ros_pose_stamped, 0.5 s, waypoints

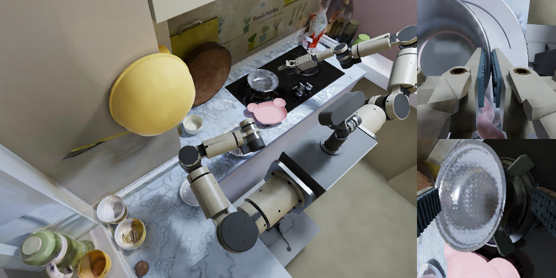R 513 -415 153, 62 39 -68, -25 -72 -64, 75. L 300 30 74, 12 -34 -93, -99 -10 -9, 5. Camera -67 571 1070, 43 -33 -84, -61 -79 0
right_pose: {position: {x: 0.5132, y: -0.4147, z: 0.1527}, orientation: {x: -0.887, y: 0.229, z: -0.273, w: 0.293}}
right_gripper: {position: 0.0745}
left_pose: {position: {x: 0.2997, y: 0.0297, z: 0.0738}, orientation: {x: 0.724, y: -0.665, z: 0.163, w: 0.086}}
left_gripper: {position: 0.0052}

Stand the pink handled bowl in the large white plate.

right_pose: {position: {x: 0.5130, y: -0.4144, z: 0.1526}, orientation: {x: -0.887, y: 0.230, z: -0.271, w: 0.294}}
right_gripper: {position: 0.0754}
left_pose: {position: {x: 0.2997, y: 0.0298, z: 0.0711}, orientation: {x: 0.723, y: -0.666, z: 0.165, w: 0.088}}
left_gripper: {position: 0.0301}
